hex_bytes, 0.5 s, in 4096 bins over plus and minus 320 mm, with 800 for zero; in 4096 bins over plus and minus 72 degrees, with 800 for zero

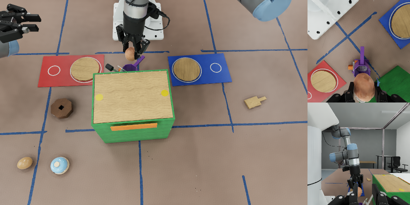R -343 468 473, 100 0 5, 5 -1 -100, 36. L -61 643 509, -12 98 -17, 81 0 -59, 48. Camera 810, 4 91 41, 100 -4 0

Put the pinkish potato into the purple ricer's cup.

8008008008008008009677F67FE94B800800800E98
